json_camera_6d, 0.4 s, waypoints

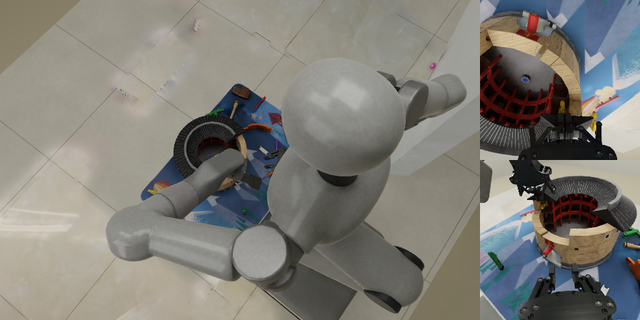R 101 8 1377, -94 14 32, -4 -95 30, 25. L -107 53 1339, -28 13 95, -21 96 -19, 2. Camera 1431, 0 -30 -95
{"right": {"position": [0.101, 0.008, 1.377], "rotation": [-0.343, -0.273, -0.899, -0.040, -0.952, 0.304], "gripper": 0.025}, "left": {"position": [-0.107, 0.053, 1.339], "rotation": [0.937, 0.257, 0.236, -0.213, 0.957, -0.194], "gripper": 0.002}}

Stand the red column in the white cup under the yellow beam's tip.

{"right": {"position": [0.061, 0.072, 1.346], "rotation": [-0.466, -0.095, -0.880, -0.251, -0.939, 0.234], "gripper": 0.025}, "left": {"position": [-0.122, 0.085, 1.308], "rotation": [0.988, -0.150, -0.041, 0.148, 0.987, -0.059], "gripper": 0.002}}
